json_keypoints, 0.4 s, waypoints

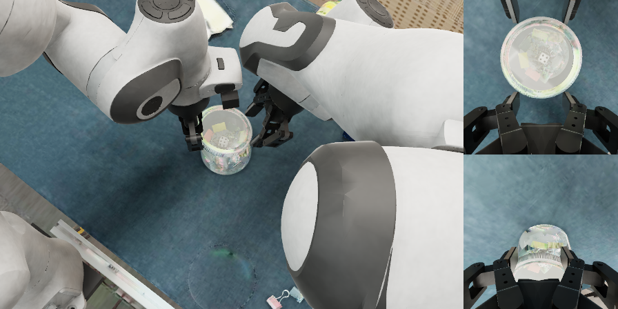R 433 97 77, -33 33 -89, -74 -68 2, 56. L 354 178 102, 1 -3 -100, -72 -70 1, 56. Camera 55 -116 902, 34 24 -91, 58 -82 0
{"right": {"points": [471.9, 58.3, 183.7, 460.7, 123.2, 76.5, 404.8, 71.7, 78.1]}, "left": {"points": [352.0, 181.7, 221.4, 326.4, 151.7, 101.9, 380.9, 204.8, 101.1]}}

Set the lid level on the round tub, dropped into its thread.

{"right": {"points": [466.7, 54.7, 185.4, 450.6, 124.5, 81.9, 396.8, 71.1, 82.0]}, "left": {"points": [355.2, 166.2, 213.4, 328.7, 139.4, 93.3, 382.9, 193.0, 93.5]}}
